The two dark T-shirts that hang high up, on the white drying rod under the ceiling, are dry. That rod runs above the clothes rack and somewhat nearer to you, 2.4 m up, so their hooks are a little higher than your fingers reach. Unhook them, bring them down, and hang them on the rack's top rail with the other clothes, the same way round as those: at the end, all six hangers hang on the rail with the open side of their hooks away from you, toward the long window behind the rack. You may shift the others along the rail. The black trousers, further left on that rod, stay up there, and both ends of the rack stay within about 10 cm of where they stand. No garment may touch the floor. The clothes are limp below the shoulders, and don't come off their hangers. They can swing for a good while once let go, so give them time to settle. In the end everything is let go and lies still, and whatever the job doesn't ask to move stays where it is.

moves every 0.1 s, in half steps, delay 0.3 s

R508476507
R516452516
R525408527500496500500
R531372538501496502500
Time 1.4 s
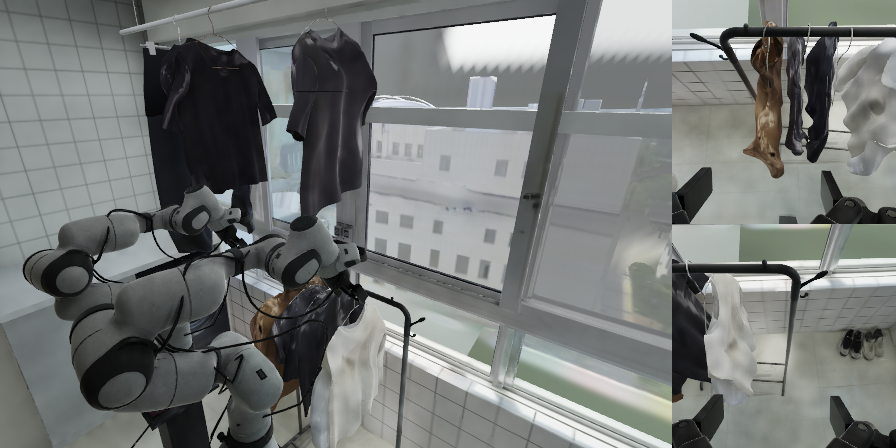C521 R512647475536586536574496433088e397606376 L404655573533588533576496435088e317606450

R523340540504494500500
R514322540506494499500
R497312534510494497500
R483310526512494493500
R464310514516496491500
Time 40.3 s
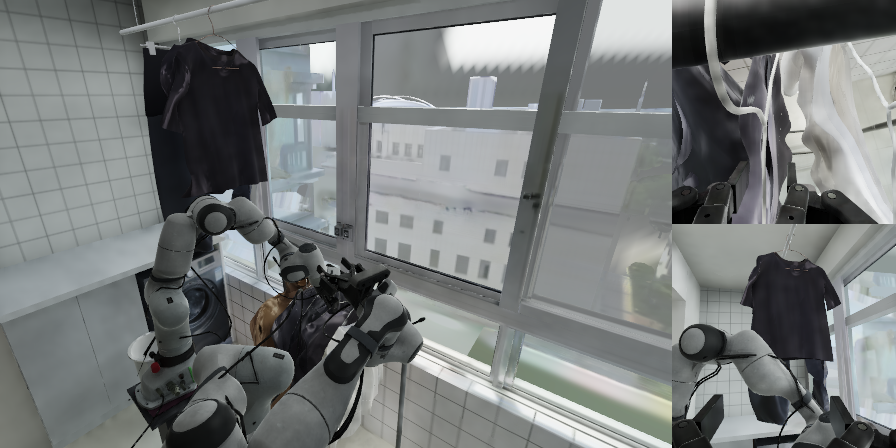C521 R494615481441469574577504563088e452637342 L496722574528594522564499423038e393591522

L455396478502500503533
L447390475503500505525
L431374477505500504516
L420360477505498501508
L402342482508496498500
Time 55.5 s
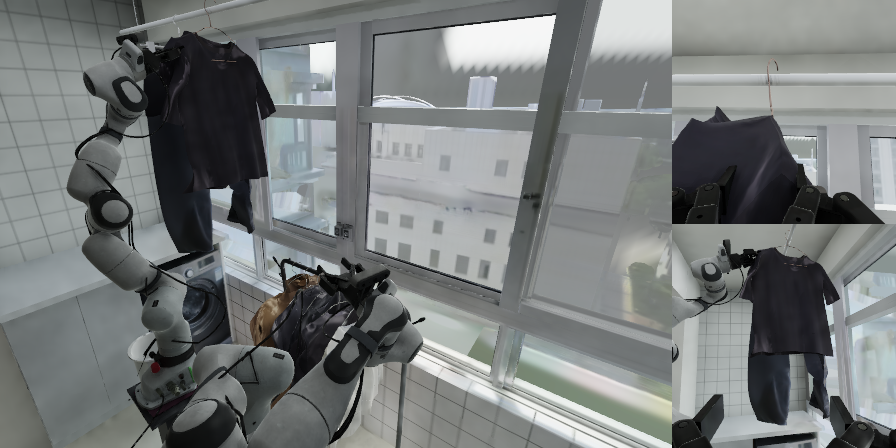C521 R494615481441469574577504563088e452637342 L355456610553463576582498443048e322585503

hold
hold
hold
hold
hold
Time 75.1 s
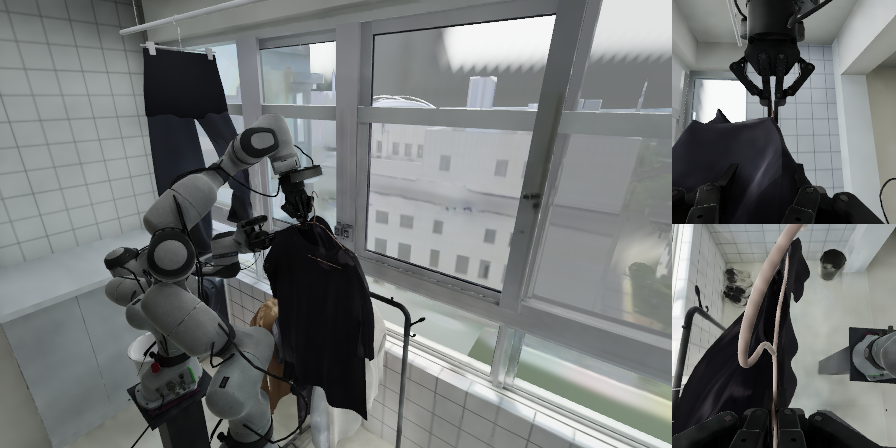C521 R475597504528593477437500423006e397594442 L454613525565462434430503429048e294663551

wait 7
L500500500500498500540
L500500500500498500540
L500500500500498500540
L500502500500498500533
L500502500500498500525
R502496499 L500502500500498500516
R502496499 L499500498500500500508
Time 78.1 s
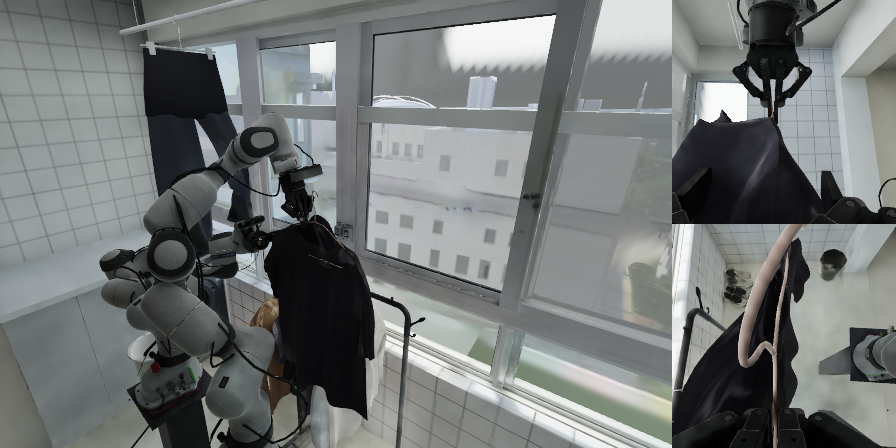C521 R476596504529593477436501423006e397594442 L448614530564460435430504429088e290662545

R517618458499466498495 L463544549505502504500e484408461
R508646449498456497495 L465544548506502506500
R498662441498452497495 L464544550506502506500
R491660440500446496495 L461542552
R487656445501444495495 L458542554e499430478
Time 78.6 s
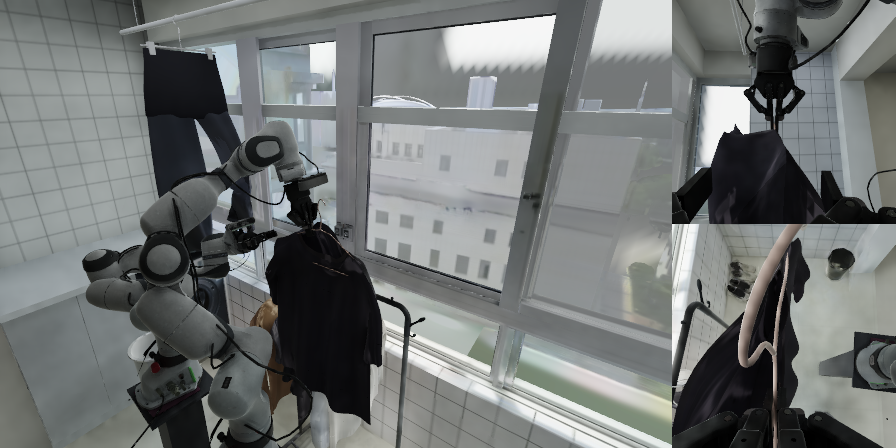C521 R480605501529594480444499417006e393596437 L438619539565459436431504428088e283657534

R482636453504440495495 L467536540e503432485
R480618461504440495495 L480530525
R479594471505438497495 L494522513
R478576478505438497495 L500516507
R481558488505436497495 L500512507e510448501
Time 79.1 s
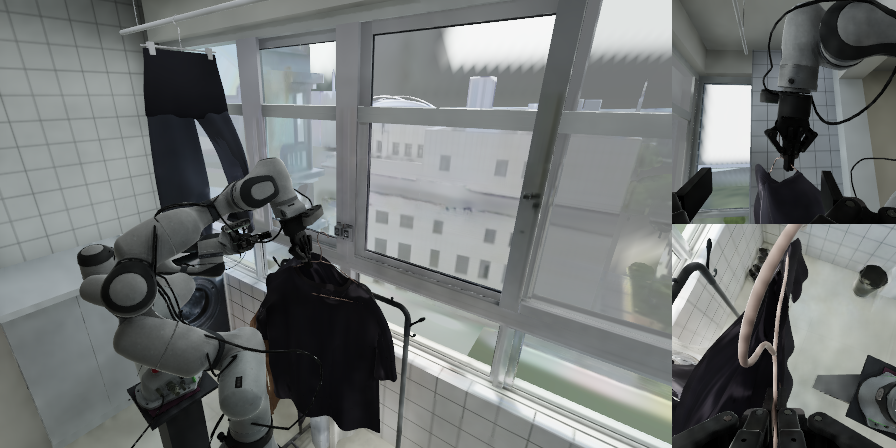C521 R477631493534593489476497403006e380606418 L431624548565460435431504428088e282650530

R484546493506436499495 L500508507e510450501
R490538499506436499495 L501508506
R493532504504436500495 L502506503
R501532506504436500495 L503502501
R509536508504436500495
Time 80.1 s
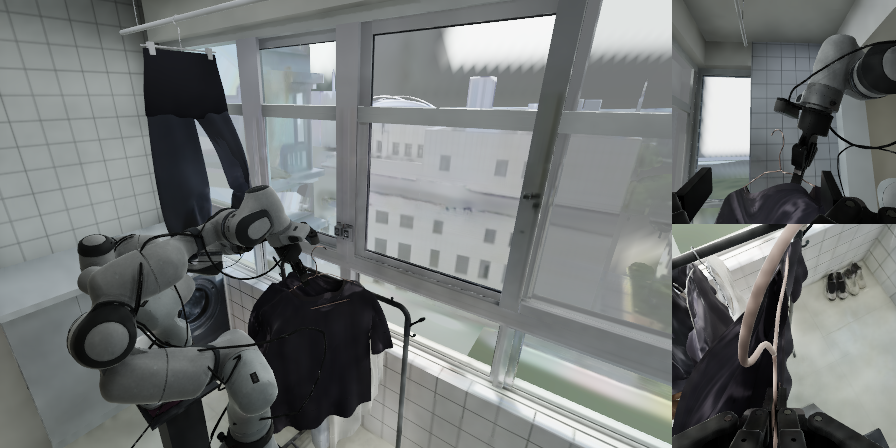C521 R477643492533593517548499412006e382611392 L431627549566463434430503428088e283640529

R583650528499466503495 L497494499e500500500
R580650539500474504495 L498494501e500500500
R579648545500478504495 L498496501
R579640554501482506495
R583636556500484504495
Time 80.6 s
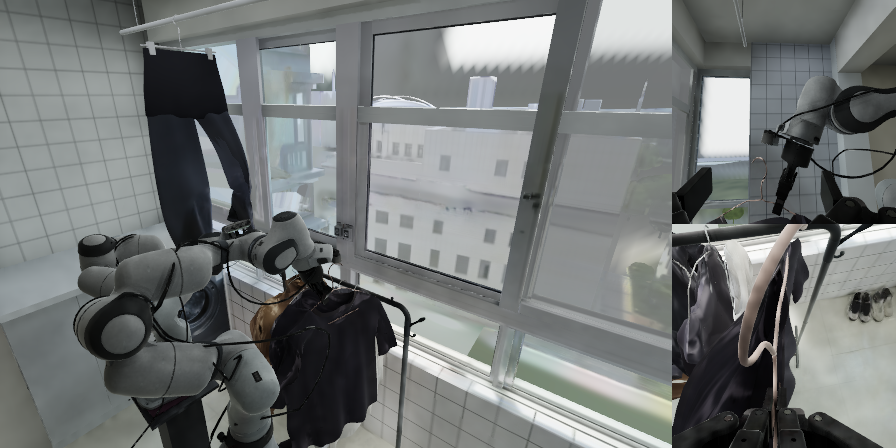C521 R493664495529593524567498426006e392601394 L431626548565462434430503429088e283640529

R579624561500488504495
R574614564500488504495
R570602570500488504495
R568590578500488504495
R569582585499488503495
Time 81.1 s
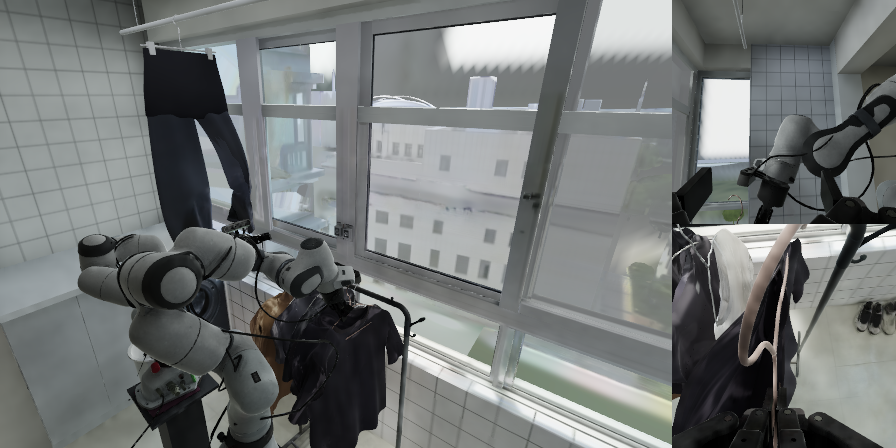C521 R507684502527593526571498430006e410586408 L431626549565462434430503429088e283640529

R570576589498488501495
R571568595498486501495
R570560601500488500495
R560544597501490502495
R551532593501492502495
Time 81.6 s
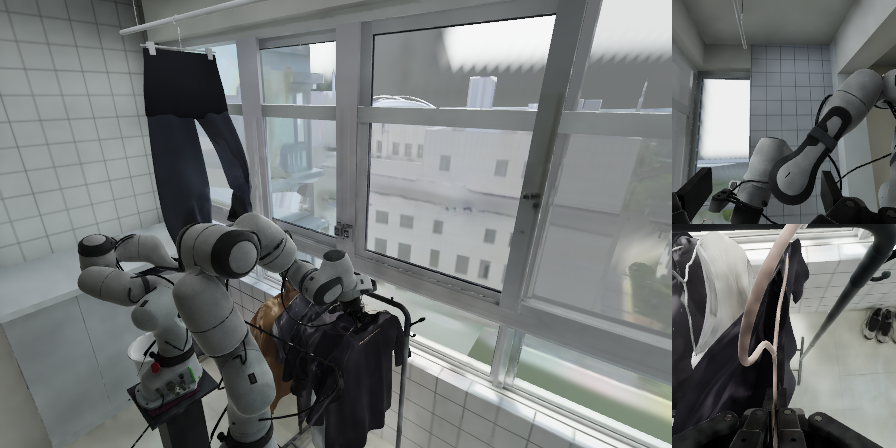C521 R523699515525593527575499434006e437579427 L431626549565462434430504429088e283640529

R528520569501494502495
R506514547
R488510528
R478506515
R475504510
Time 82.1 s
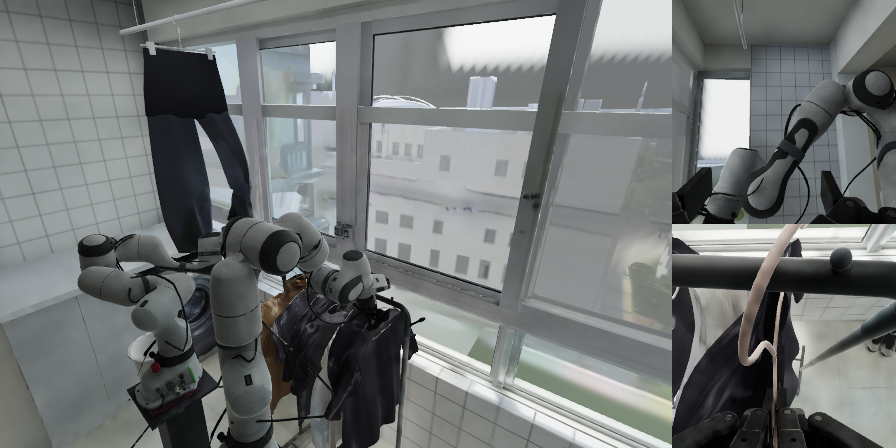C521 R535704528523593528577500437006e455581436 L431626549565462434430504429088e283640529

R475504505
R477504504
R483504498
R490504494
R495502491
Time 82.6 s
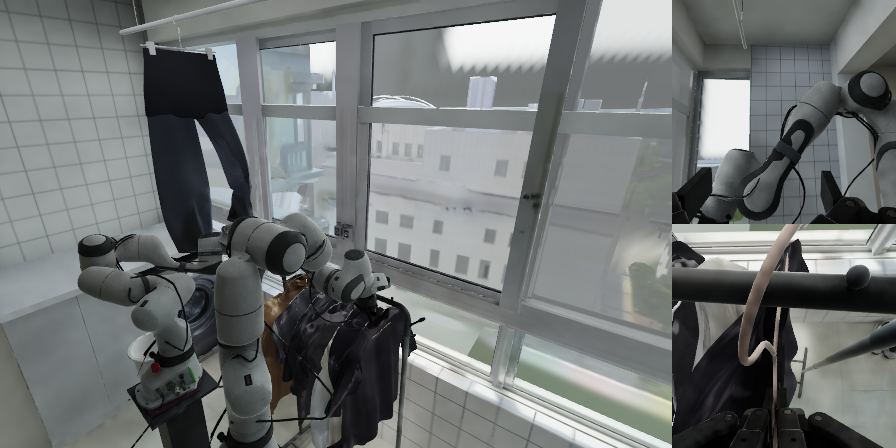C521 R534704530523593529578500437006e458581437 L431626549565462434430504429088e283640529

R499500494
R500496496
R501494497
R501494497
R502496499
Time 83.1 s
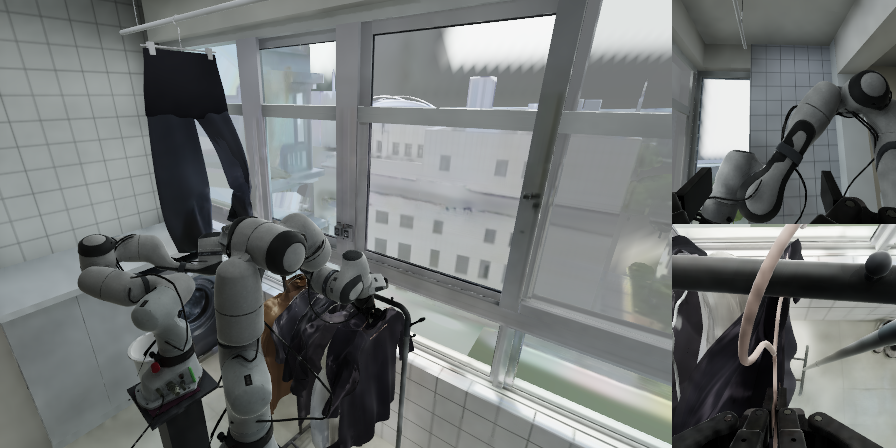C521 R532705530522593528578500438006e457581437 L431626549565462434430504429088e283640529

hold
hold
hold
hold
hold
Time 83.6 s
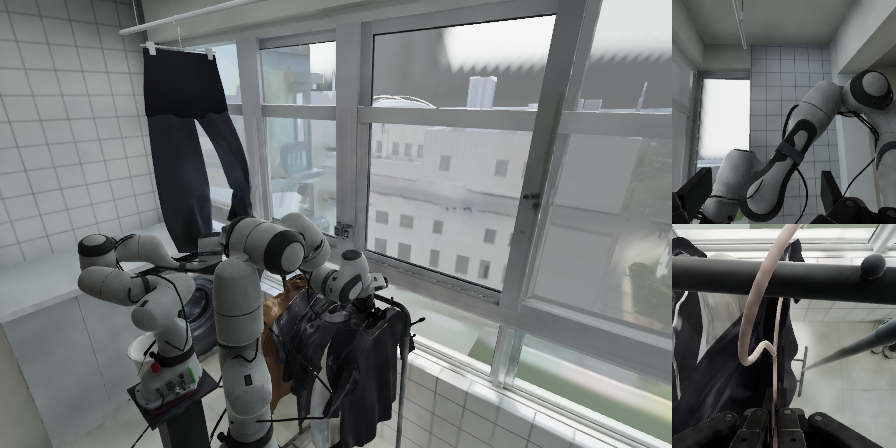C521 R532704530523593528578500438006e457581437 L431626549565462434430504429088e283640529

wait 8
R510512513
R519522526
R525532532
R528538537
R526544538
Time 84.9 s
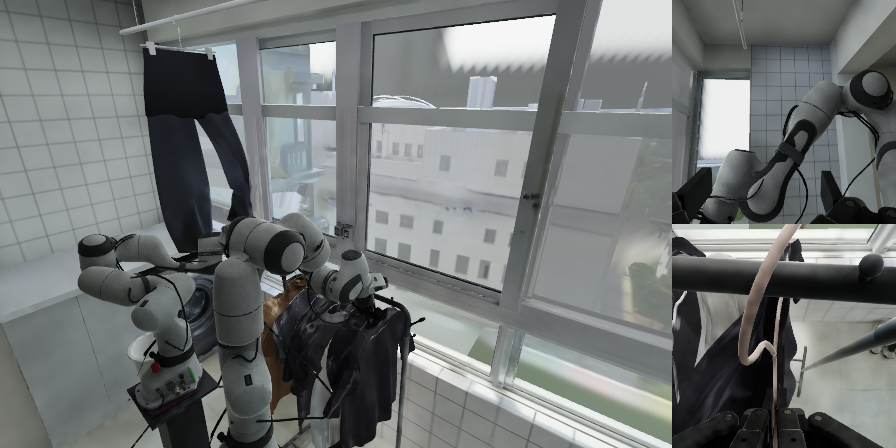C521 R533705529524593528578499438006e458582437 L431626549565462434430504429088e283640529

R525544536
R521546532
R518546527
R514548524
R512548521
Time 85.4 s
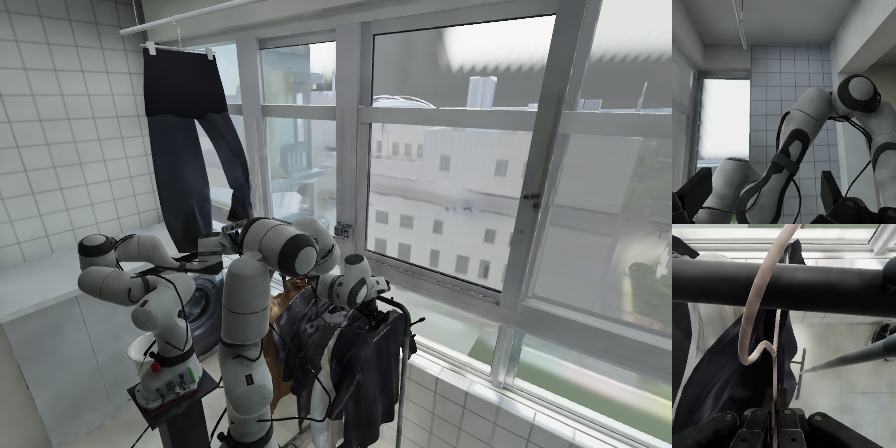C521 R536712533524593528578499438006e465584441 L431626549565462434430504429088e283640529

R510534517
R509522516
R510510513
R508504509
R507504508
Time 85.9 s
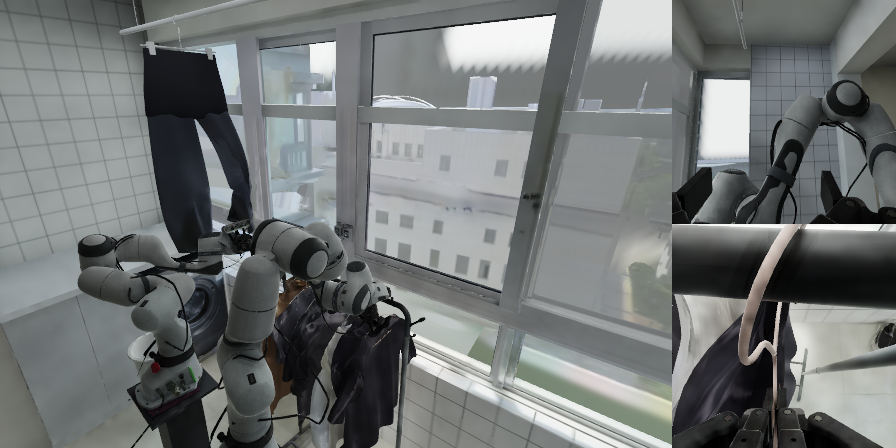C521 R537719535523593528578499438006e471587444 L431626549565462434430504429088e283640529

R507504508
R507504508
R506504506
R502502503
hold
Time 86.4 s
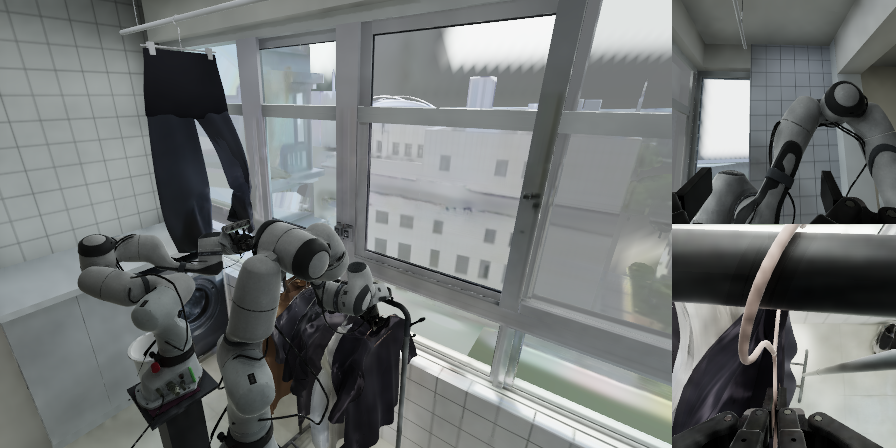C521 R538719536523593528578500438006e472588445 L431626549565462434430504429088e283640529

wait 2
R498502497
R498502497
R498502497
R498502497
R498502497
R498502497
R498502497500500500530
R498502497500500500530
R498502497500500500528
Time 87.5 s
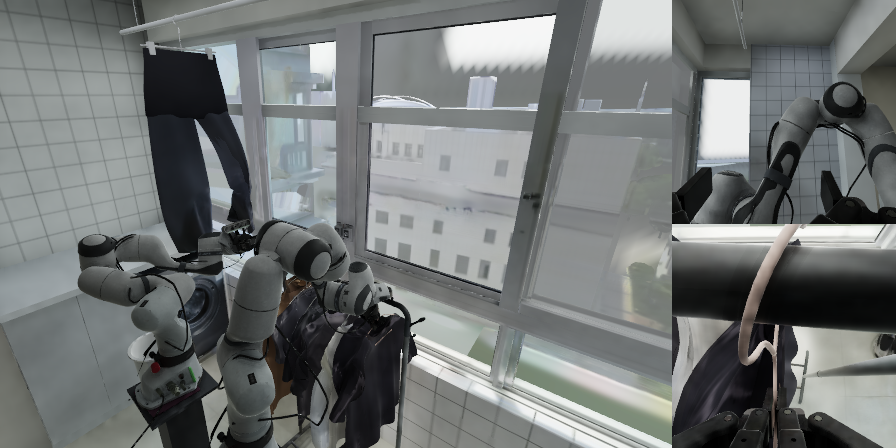C521 R538719537523593529578500438006e472588445 L431626549565462434430504429088e283640529

R498502497500500500519
R499500498500500500510
hold
hold
hold
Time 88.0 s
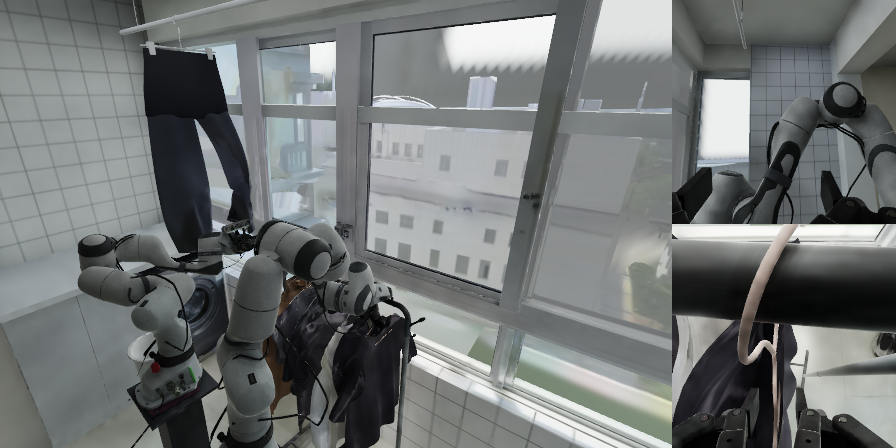C521 R538719536523593528578500438036e472588445 L431626549565462434430504429088e283640529

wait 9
R494480494
R490460487
R485440481
R480424473
R468418461
R459416450
R448414433
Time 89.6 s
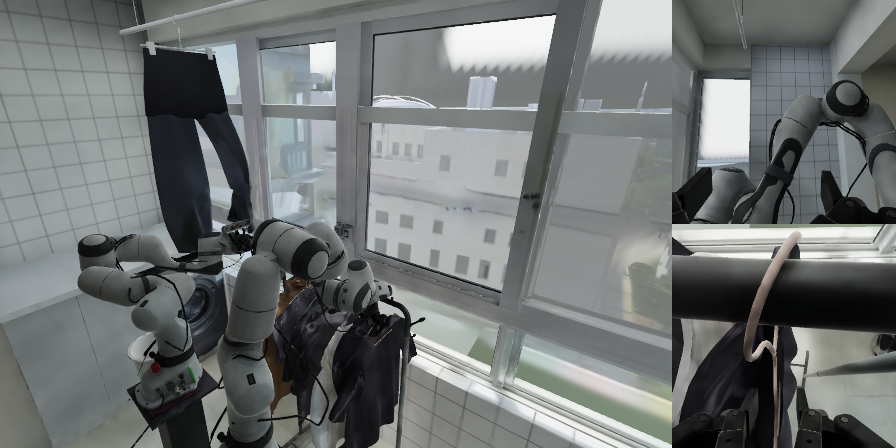C521 R537714536523593529578500437036e468586442 L431626549565462434430503429088e283640529

R439412422
R441418421
R444424426
R458448448
R470470469
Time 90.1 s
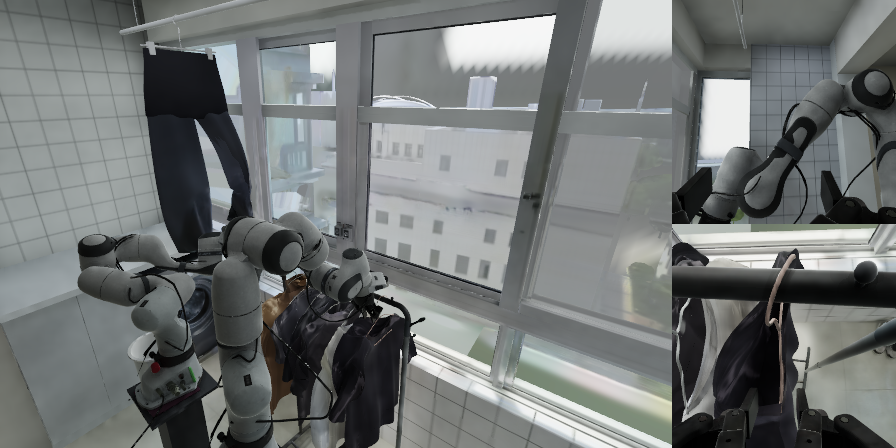C521 R531700527522593529577501437036e452580435 L431626549565462434430503429088e283640529

R483486482
R491496492
R494500497
hold
hold
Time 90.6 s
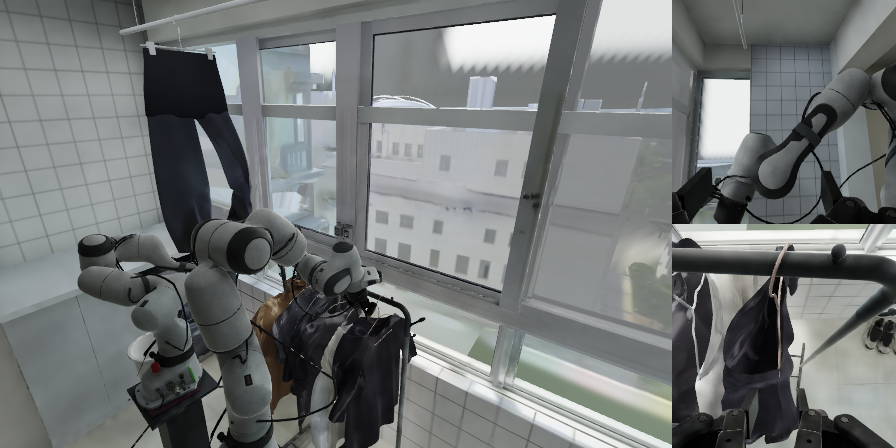C521 R526694521524593528577499437036e439578429 L431626549565462434430503429088e283640529

R500496500
R500496500
hold
hold
hold
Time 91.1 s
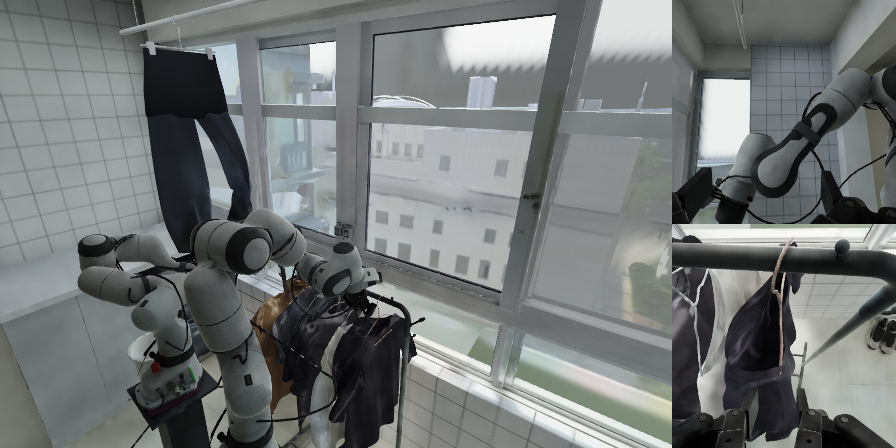C521 R525694521523593529578500438036e438578429 L431626549565462434430503429088e283640529

hold
hold
hold
hold
hold
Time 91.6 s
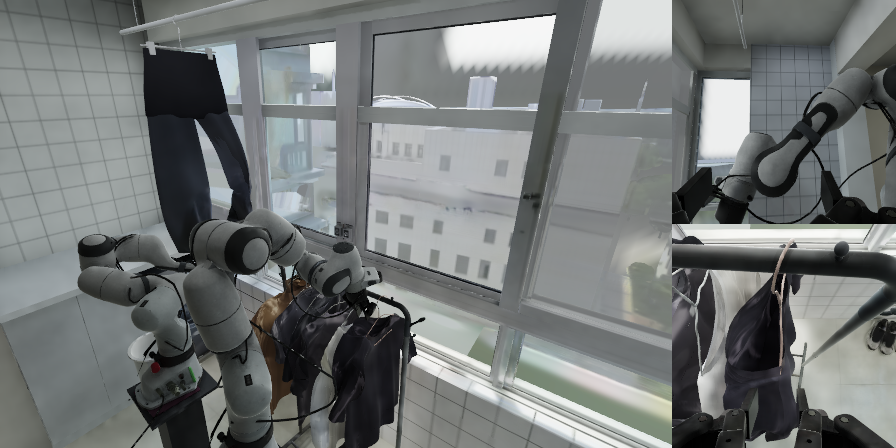C521 R525693521523593529578500438036e438578429 L431626549565462434430503429088e283640529

hold
hold
hold
hold
hold
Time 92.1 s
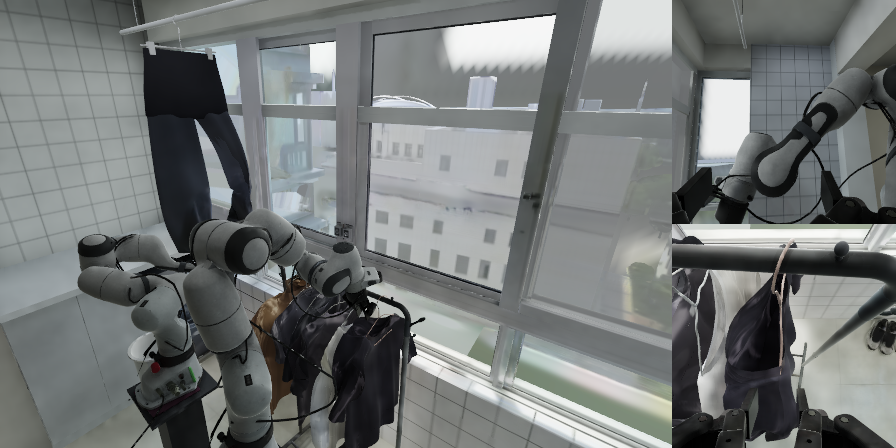C521 R525693521523593529578500438036e438578429 L431626549565462434430503429088e283640529

hold
hold
hold
hold
hold
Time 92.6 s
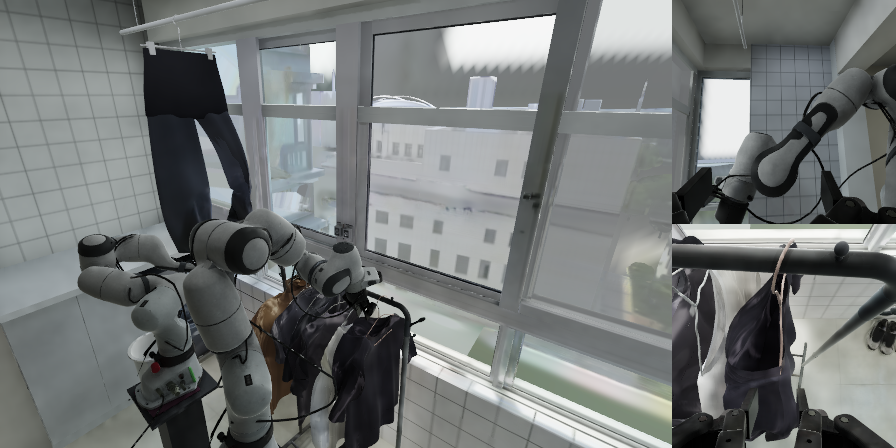C521 R525693521523593529578500438036e438578429 L431626549565462434430503429088e283640529

hold
hold
hold
hold
hold
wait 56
done
